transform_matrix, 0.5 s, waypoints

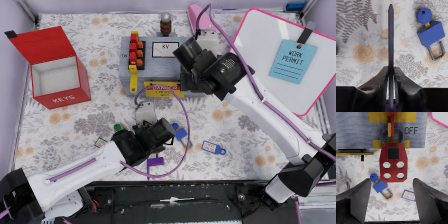R 331 -73 220, 54 -2 -84, -4 -100 0, 61. L 185 60 81, 46 -15 -87, 7 -98 20, 7. Camera 22 27 893, 31 -1 -95, -3 -100 0
right matrix: 0.838 -0.035 0.544 0.331 -0.028 -0.999 -0.021 -0.073 0.545 0.003 -0.839 0.220; gripper: 0.061
left matrix: 0.883 0.071 0.463 0.185 0.157 -0.976 -0.149 0.060 0.442 0.204 -0.874 0.081; gripper: 0.007

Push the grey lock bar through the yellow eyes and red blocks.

right matrix: 0.835 -0.039 0.549 0.330 -0.033 -0.999 -0.022 -0.073 0.549 0.000 -0.836 0.219
left matrix: 0.911 -0.048 0.410 0.223 0.196 -0.824 -0.532 0.036 0.363 0.565 -0.741 0.153; gripper: 0.000
